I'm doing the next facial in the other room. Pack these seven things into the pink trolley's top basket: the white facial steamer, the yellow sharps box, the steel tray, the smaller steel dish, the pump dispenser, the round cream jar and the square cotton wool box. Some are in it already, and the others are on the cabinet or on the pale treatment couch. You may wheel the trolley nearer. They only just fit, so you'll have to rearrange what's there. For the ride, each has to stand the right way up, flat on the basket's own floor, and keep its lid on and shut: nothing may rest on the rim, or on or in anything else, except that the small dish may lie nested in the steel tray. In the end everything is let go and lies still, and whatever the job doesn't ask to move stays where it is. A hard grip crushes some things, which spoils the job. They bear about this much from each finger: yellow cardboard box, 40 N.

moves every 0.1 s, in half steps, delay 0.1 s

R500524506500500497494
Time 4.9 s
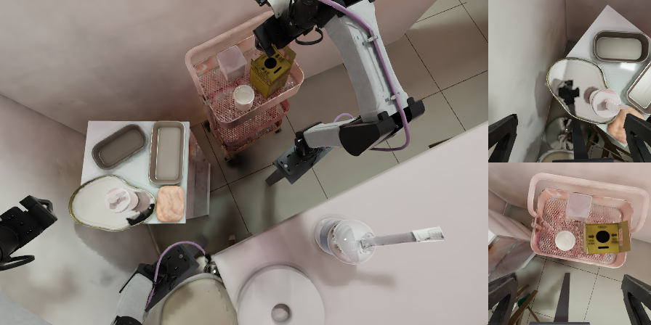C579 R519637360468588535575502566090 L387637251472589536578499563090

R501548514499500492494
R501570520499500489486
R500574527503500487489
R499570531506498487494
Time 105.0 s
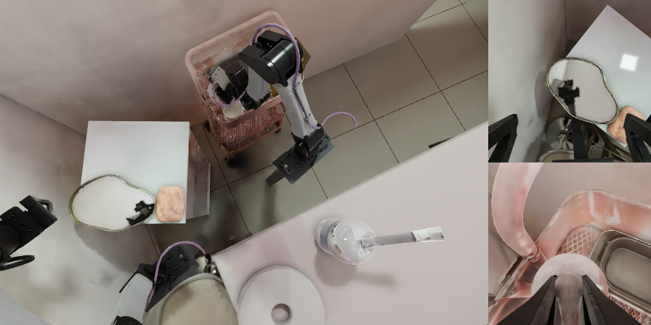C579 R476729373434562542552499585020 L387637251472589536578499563089

R509512490496500496490
R509512490496500496490
R509512490496500496490
R508512491496500496490
R508512491496500496490
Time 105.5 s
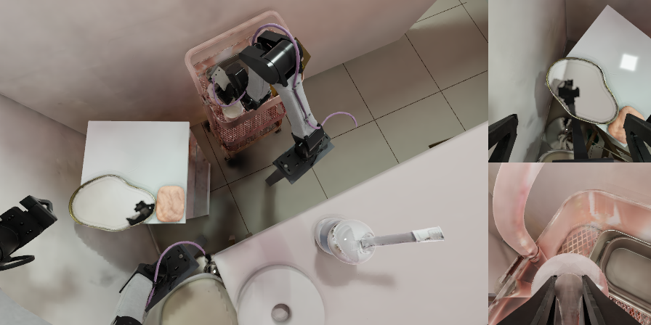C579 R476729373434562542552498585020 L387637251472589536578499563089

R508512494496500496490
R507512493496500496490
R507512493496500496490
R508512494496500496490
R508512494496500496490
R507510493496500496490
R507510493496500496490
R507510493496500496490
R505510494496500496490
R505508494
R505508494
R505508494
R504508496
R504508496
R504508496
R504508496
R504508496
R504508496
R504508496
R504508496497500497521
R504508496497500497521
R505506497497500497515
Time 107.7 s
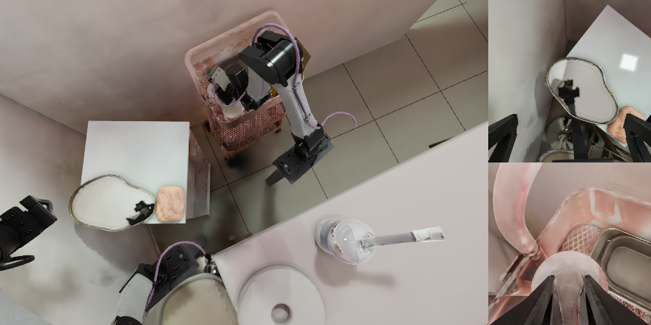C579 R477730372435564541552499585032 L387637251472589536578499563089

R495492506
R496492507
R496492507
R506472500
R515452492
R526430486
R522408490507498507500
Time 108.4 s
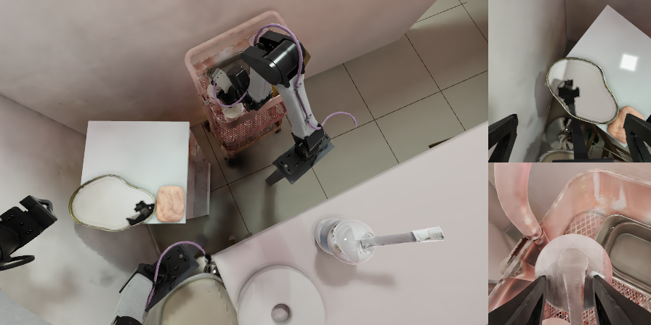C579 R481730368438569537552501585040 L387637251472589536578499563089

R499412513515498513500
R476416533521498519500
R465432539524498521500
R465436539522498520500
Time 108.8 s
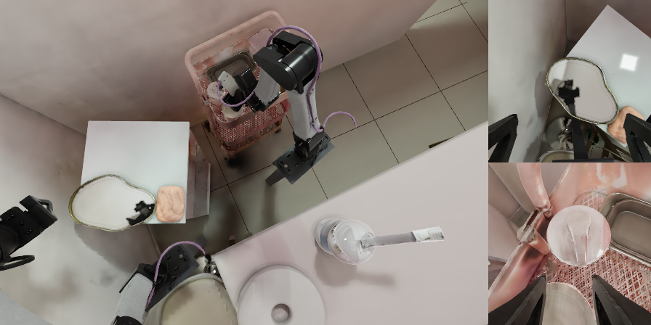C579 R487727362442574533553503585040 L387637251472589536578499563089

R463432542525498523500
R463432542525498523500
R463434542525498523500
R467440537522498520500
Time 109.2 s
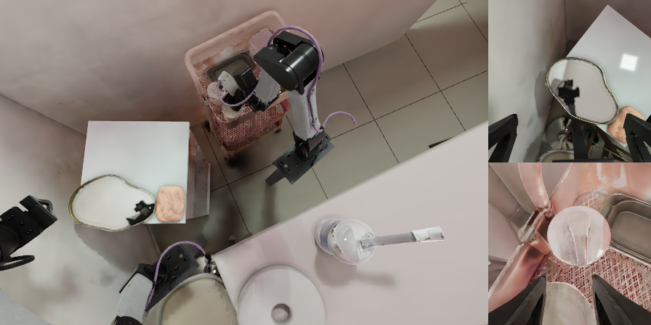C579 R486726363441573534552503585040 L387637251472589536578499563089

R472454531518498516500
R480468522513498512500
R485478516510500509500
R492488509506500505500
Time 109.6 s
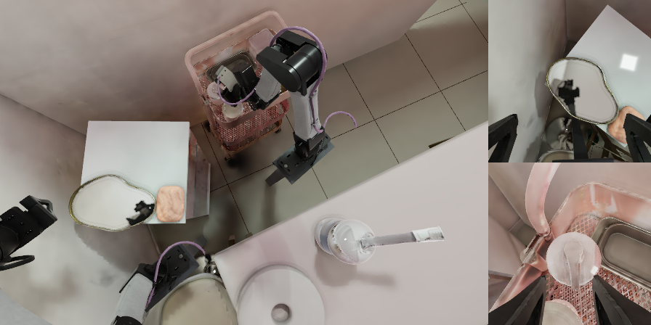C579 R483721367436566539552500586040 L387637251472589536578499563089

R496496504
hold
hold
R501504499
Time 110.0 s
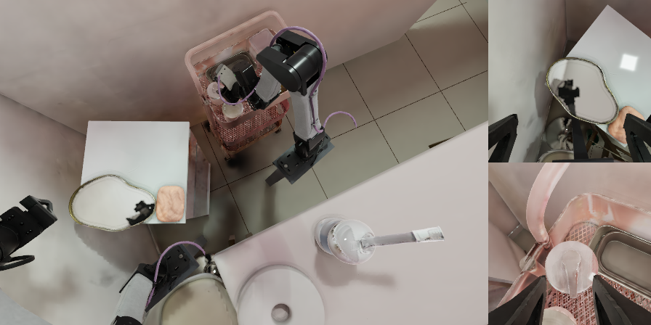C579 R482719368434564540552499586040 L387637251472589536578499563089

R501504499
R501504499
R501504499
R503504497
R503506497
R503506497
R499484480
R496460465500498494500
R494432444501498493506
R492416431501500490506
R501428421496500486507
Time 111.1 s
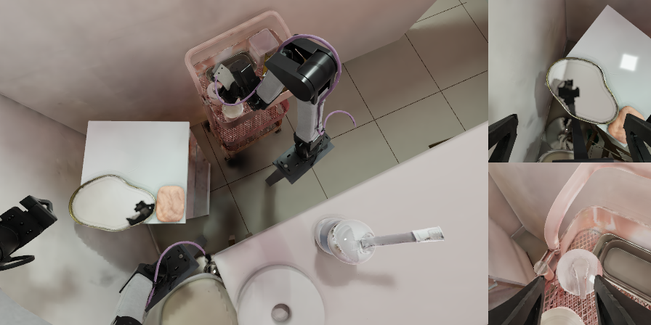C579 R479709363432562540548497587044 L387637251472589536578499563089

R512448414490502481505
R524474412484502475500
R527490412482502476500
R526494416480502477500
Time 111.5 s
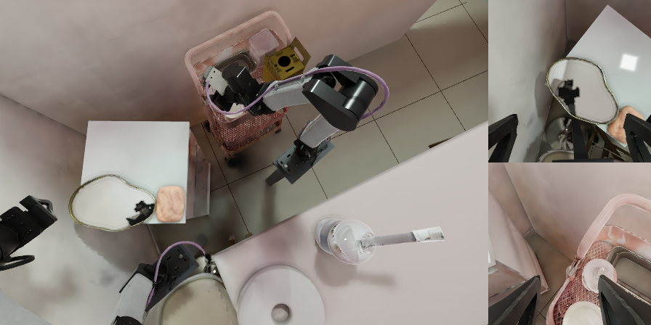C579 R476695350431563536543495590049 L387637251472589536578499563089

R522494418480500480500
R516490418481500483500
R515488417481498486500
R515496444485502487500
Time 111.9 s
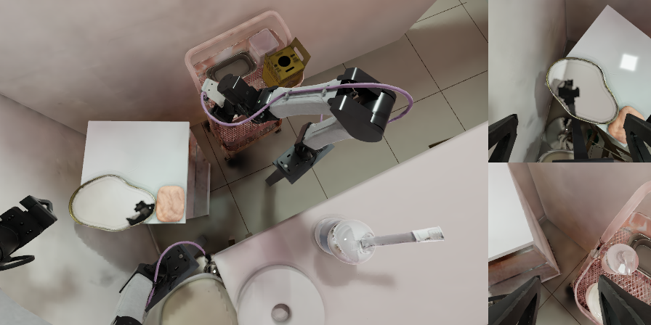C579 R476692335434570527538500593049 L387637251472589536578499563089

R515494444485502490500
R513490437484500488500
R510480423484496491500
R505480443487498494500
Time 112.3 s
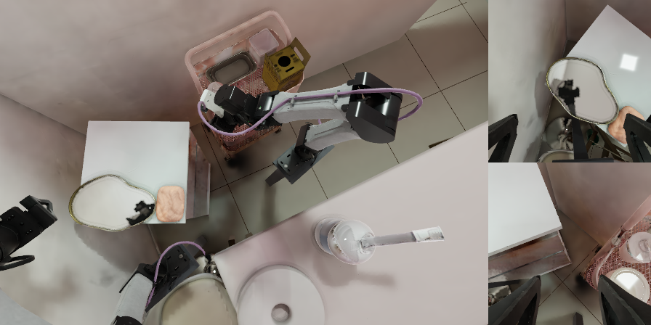C579 R477691324436575518533506594049 L387637251472589536578499563089

R509484444488500492505
R512486436485500490505
R511480421485496490500
R509480444488500492500
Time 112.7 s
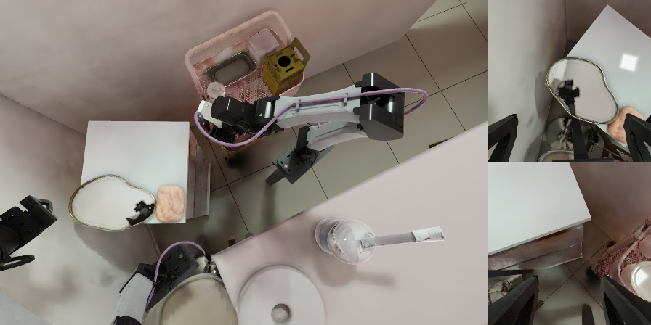C579 R477688312438578509528512595053 L387637251472589536578499563089

R514482448488500492500
R519484442488500489500
R521478425487496488500
R515480444491498492500
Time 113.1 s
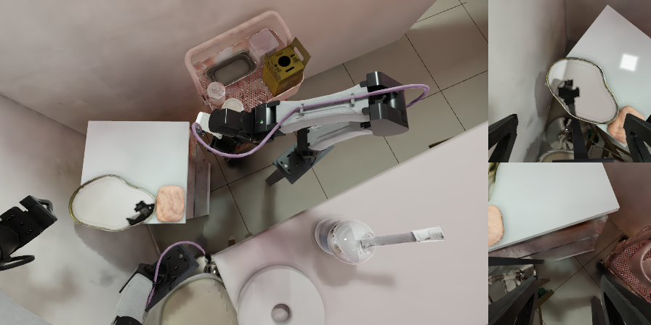C579 R478685301440580501524517596053 L387637251472589536578499563089

R521482449491500492500
R526484443491500489500
R530478430489498488500
R522480448492500491500
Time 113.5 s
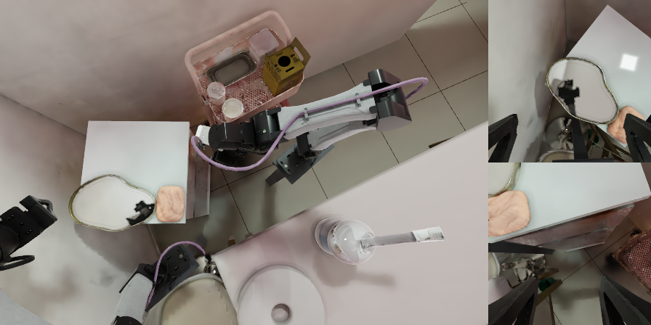C579 R481682290443582492519522596053 L387637251472589536578499563089

R527482454494502489500
R534484447494500486500
R538480433494498486500
R530484451495500490500
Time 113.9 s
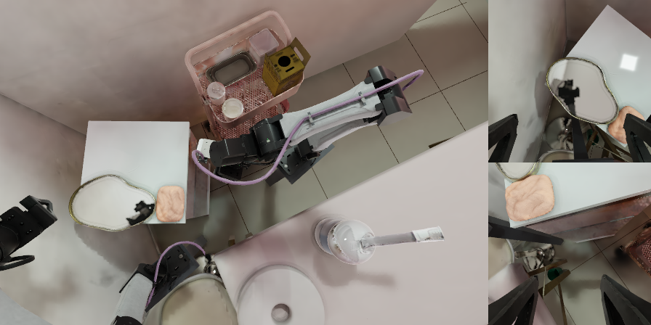C579 R484678279448584485515526595053 L387637251472589536578499563089

R534490458498502487500
R541490456498500485500
R545484441498498485500
R534490458498500487500
